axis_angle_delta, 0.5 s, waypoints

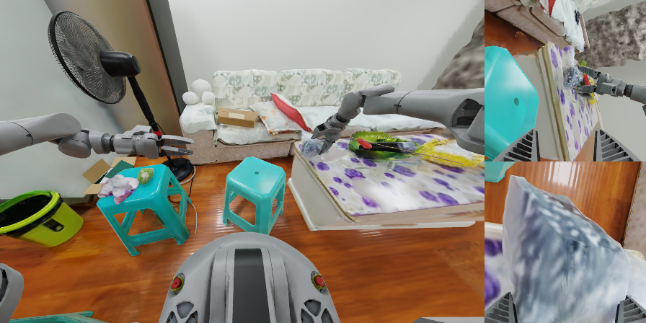R 731 -433 554, 46 -4 -89, 86 26 43, 96. L 530 237 677, 27 -93 -24, -18 -29 94, 52. Base. Camera 41 21 982, 79 -1 -62, -1 -100 0

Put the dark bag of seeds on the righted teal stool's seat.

right position: -6.0 18.8 -1.8; rotation: 0.01 0.02 1.00 23.5; gripper: 5.5
left position: 0.0 0.0 0.0; rotation: 0.23 -0.97 -0.01 0.1; gripper: 5.4
base: 0.0 0.0 0.0
